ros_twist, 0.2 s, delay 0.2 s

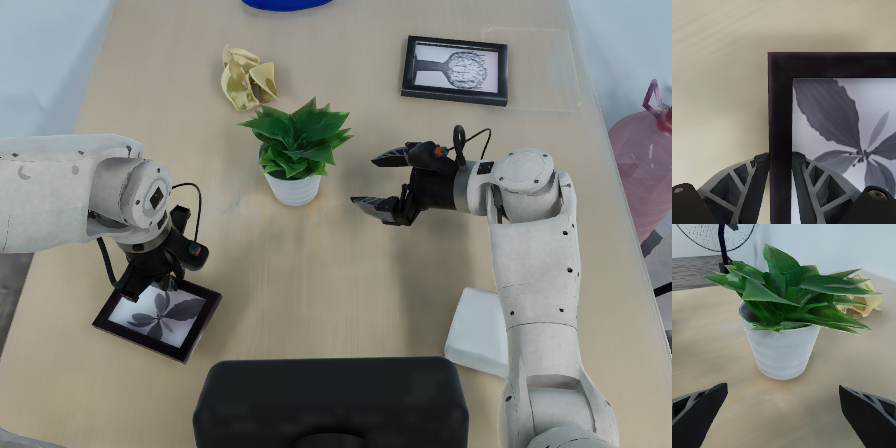R 535 -48 94, 36 84 -40, 92 -40 0, 79. L 379 251 67, 0 -1 -100, -93 37 0, 15. Camera -6 -6 847, 53 2 -85, 1 -100 -1

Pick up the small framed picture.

right_twist: {linear: {x: 0.000, y: 0.000, z: 0.000}, angular: {x: 0.00, y: 0.00, z: 0.00}}
right_gripper: {position: 0.080}
left_twist: {linear: {x: 0.124, y: -0.236, z: 0.285}, angular: {x: -0.10, y: -0.01, z: 0.25}}
left_gripper: {position: 0.000}
